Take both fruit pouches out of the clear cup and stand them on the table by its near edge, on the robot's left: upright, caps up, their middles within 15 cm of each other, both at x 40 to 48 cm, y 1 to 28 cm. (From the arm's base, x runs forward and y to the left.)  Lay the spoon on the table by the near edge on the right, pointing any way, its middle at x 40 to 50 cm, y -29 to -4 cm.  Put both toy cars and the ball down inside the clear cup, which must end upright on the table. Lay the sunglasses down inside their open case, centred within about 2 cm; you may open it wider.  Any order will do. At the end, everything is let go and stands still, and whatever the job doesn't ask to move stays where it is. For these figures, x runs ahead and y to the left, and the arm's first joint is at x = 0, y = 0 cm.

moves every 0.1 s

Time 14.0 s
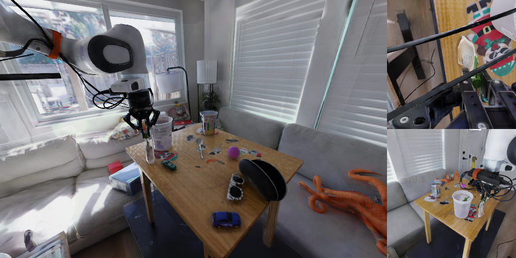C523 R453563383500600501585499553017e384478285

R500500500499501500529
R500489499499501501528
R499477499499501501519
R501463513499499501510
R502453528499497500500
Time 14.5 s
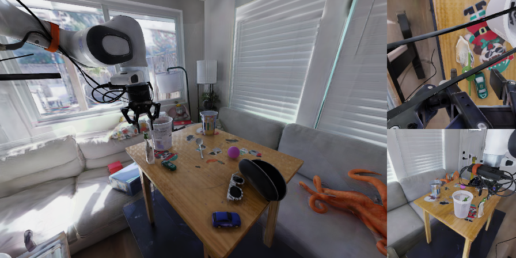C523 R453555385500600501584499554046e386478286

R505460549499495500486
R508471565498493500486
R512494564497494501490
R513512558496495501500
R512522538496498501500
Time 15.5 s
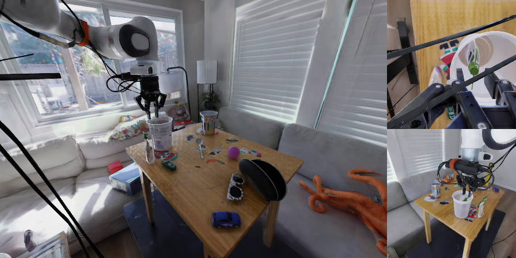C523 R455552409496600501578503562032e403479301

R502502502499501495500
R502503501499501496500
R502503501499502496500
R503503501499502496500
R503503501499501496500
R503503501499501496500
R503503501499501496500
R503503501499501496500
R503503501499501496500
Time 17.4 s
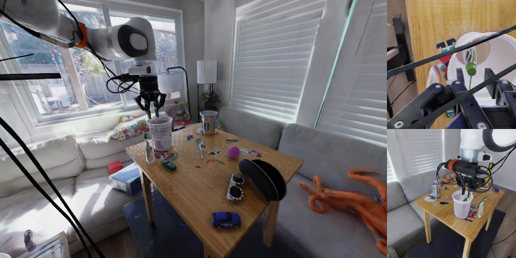C523 R455552409500600500579500562032e403479301

R500501499
R500501499
R504506498
R507511497500498500500
R506517497
R504521498
R502522498
R501521498
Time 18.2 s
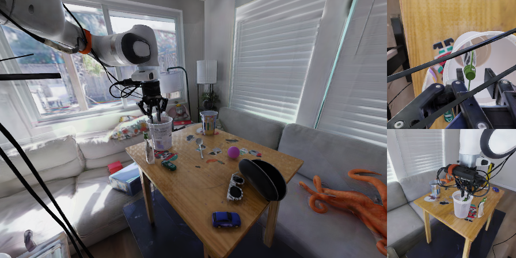C523 R457558410500600500579500561032e404479302

R500519497
R500517497
R500512497
R500507497
R501502497500498500468
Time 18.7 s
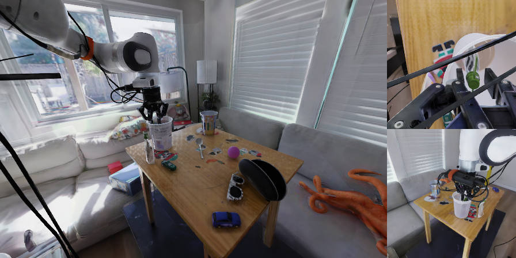C523 R457563409500600500579500561031e404479302

R501499497500498500468
R501499497500498500471
R501499497500498500481
R501499497500498500481
R501499497500498500481
R501499497
R500499497
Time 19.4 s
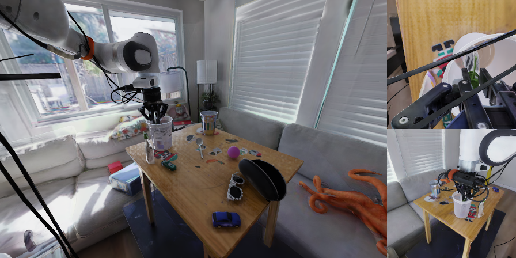C523 R457563409500600500578500562019e404479302

R500499497
R499499498
R499499498
R499499498
R499499498
R499499498
R499499498
R499499498
R499499498
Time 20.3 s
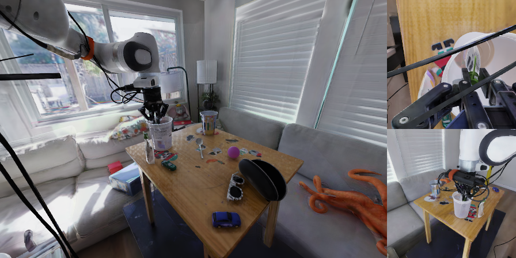C523 R457563409500600500578500563018e404479302

R499499498
R498499499
R498499499
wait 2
R499488500
R499477500
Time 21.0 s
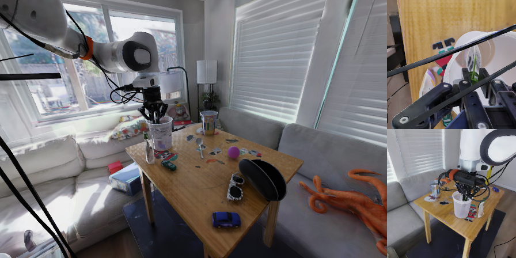C523 R457562409500600500578500563018e404479302

R500455501
R500437502
R500421503
R501413505
R500410505
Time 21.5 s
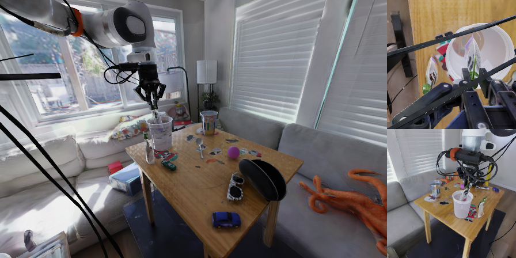C523 R457538408502600501578498563018e402479300

R500411506499499502490
R479433501499494502490
R460455497499490503490
R447497493498487503490
R440528489498486503490
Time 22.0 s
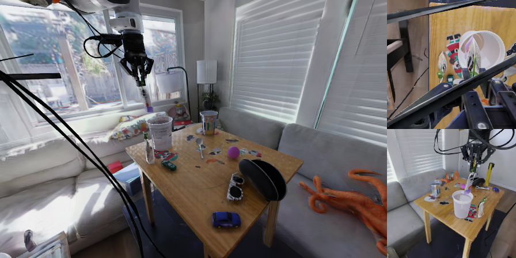C523 R446518406502600501571498570018e400479299

R448557487498488502490
R460575488500490501490
R477585490501494501490
R488588492501497501490
R495579495
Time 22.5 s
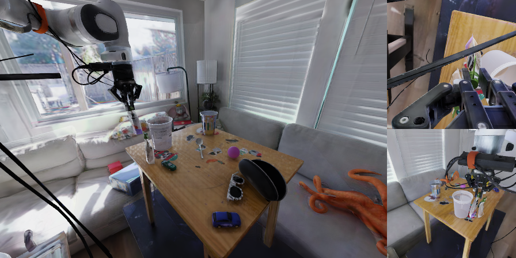C523 R434544403501600498563501578018e391478292

R497568498
R496549500
R495534502
R494522503503501501490
R494515505503501501490
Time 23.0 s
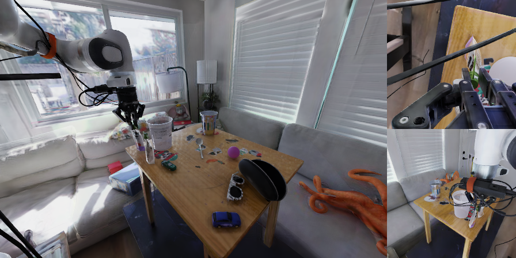C523 R435562401501600498563501578018e391478292

R494509505503501502490
R494504505
R494501505
R495500505
R495500505
R495500506
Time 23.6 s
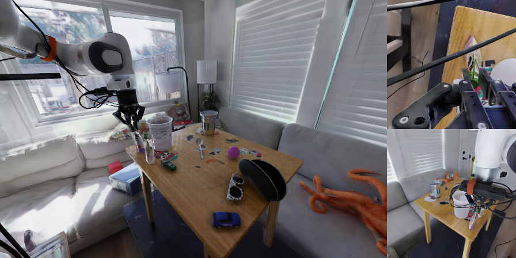C523 R434564401501600499563501578018e390478291

R495500506
R496500505
R497500504
R497500504
R498500503
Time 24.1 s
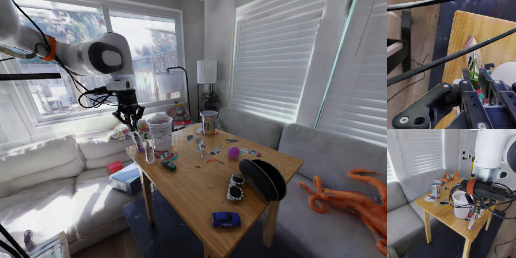C523 R433564402500600500563500577018e390478291

hold
hold
hold
hold
hold
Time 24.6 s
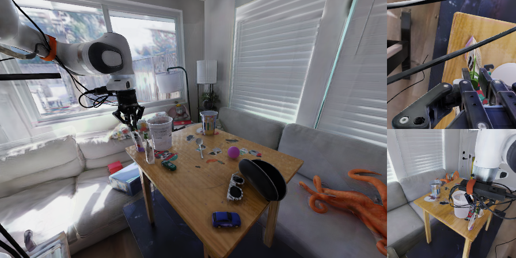C523 R433564403499600500563500577018e390478291

hold
hold
R500499500499499500528
R500499500499499500528
R500486500499500500528
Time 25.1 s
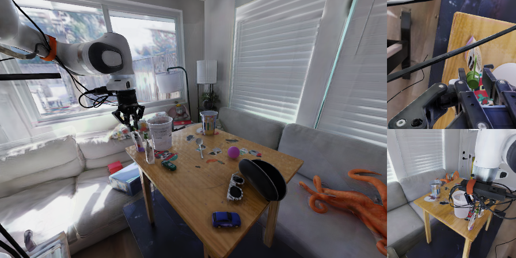C523 R433564403500600500563500578031e390478291

R500473500499500500519
R510454491503501504516
R519440482506501508507
R540449465512502516506
R555464452517502521500
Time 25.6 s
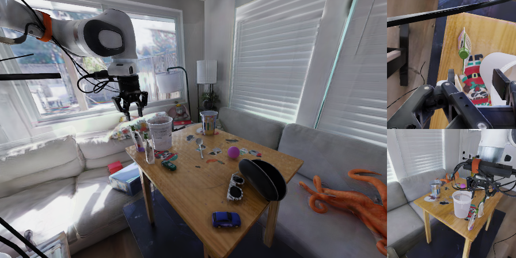C523 R441548399492599511564497576052e388478287

R564486444519502524500
R566504441520502526500
R560524444520502527500
R555537449520501528500
R549550457520500528500
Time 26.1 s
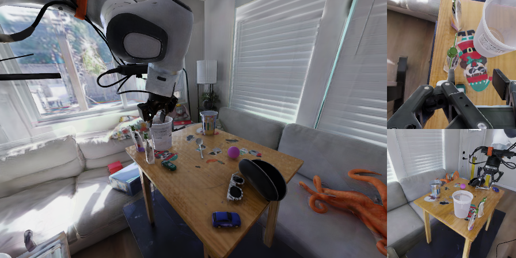C523 R467550377465585540569495572052e393478282

R546558463519500528500
R538560472515499525500
R531558479512499521500
R518547491507498516500
R508535499503497511500
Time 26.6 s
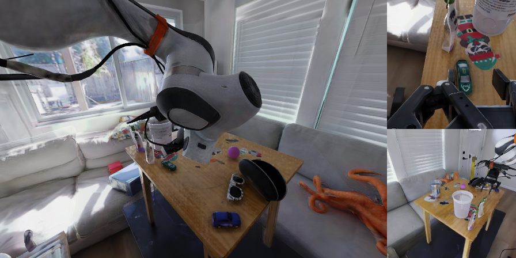C523 R480570366448564556571496570052e411479289

R502519503500497507500
R499507504499497505500
R498501503498497504500
R498499502498498504500
R497501501498498504500
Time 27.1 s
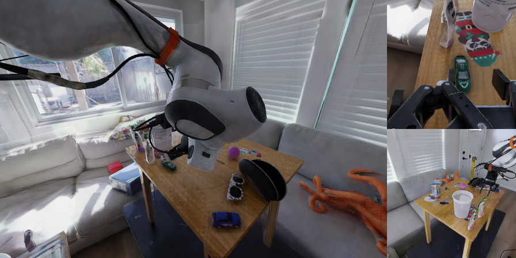C523 R481573367447563557571496570052e415480291

R496502501498498505500
R496502501498498505500
R496502501498498505500
R496502501498498505500
R496503500497498505500
R498503500497498504500
R499503500497498503500
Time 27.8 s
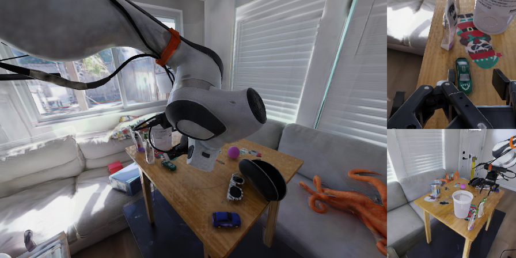C523 R481573367446562557570497571052e416480291

R499503500497498503500
R499503500497499503500
R499503500497499503500
R499503500497499503500
R499503500497499503500
R499503500497499503500
R499503500497499503500
R500503500497499502500
R500502499
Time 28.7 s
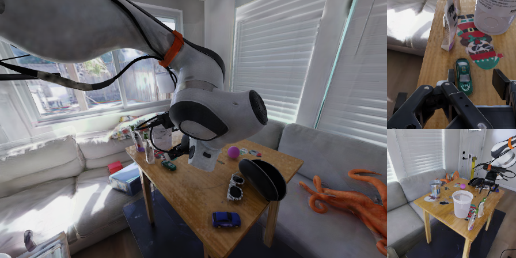C523 R481573367444561556570498572052e417480292

R500501498
R499500498
R499500497
R499500497
R497510499498498501500
R495520500498496501500
R494529502498496501500
R494535502498496500500
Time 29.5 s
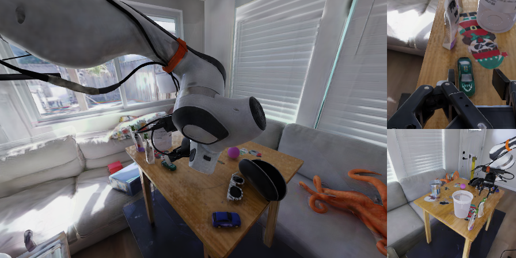C523 R479577368441560554568501573052e419481294

R495533502499497498500
R497530502500498497500
R498525502500499496500
R498522502501499496500
R497517502501500496500
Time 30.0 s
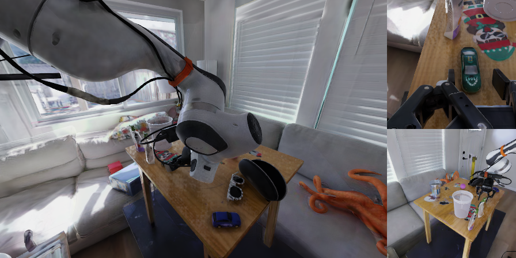C523 R478585369439560552566503575052e423483297

R497513502501500497500
R497509502501500497500
R498507503502500496500
R498506502502500496460
R499506502502501496460
